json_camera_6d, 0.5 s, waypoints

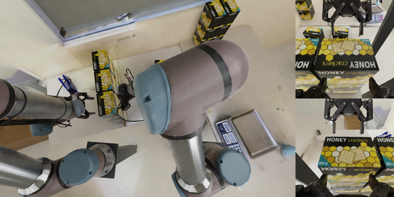R -178 17 855, -59 37 72, -21 -93 30, 88. L -323 47 852, 64 11 76, 20 93 -30, 88. Camera 1175, -4 -29 -96
{"right": {"position": [-0.178, 0.017, 0.855], "rotation": [-0.775, -0.022, -0.631, -0.215, -0.930, 0.297], "gripper": 0.088}, "left": {"position": [-0.323, 0.047, 0.852], "rotation": [0.744, -0.340, -0.575, 0.196, 0.934, -0.298], "gripper": 0.088}}

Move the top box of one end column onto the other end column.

{"right": {"position": [-0.188, 0.027, 0.890], "rotation": [-0.776, -0.022, -0.631, -0.213, -0.932, 0.294], "gripper": 0.088}, "left": {"position": [-0.314, 0.055, 0.888], "rotation": [0.743, -0.342, -0.575, 0.198, 0.933, -0.299], "gripper": 0.088}}
